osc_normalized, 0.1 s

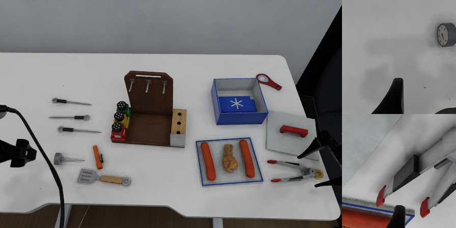R 233 -371 58, -11 55 -83, -94 -32 -9, 71. L 216 347 158, 34 -1 -94, -1 -100 1, 80. Camera 9 -10 634, 56 1 -83, 2 -100 0

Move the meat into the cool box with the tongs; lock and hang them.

[0.020, -0.019, -0.010, 0.032, 0.050, -0.139, -0.44, 0.000, 0.000, 0.000, 0.000, 0.000, 0.000, -0.60]
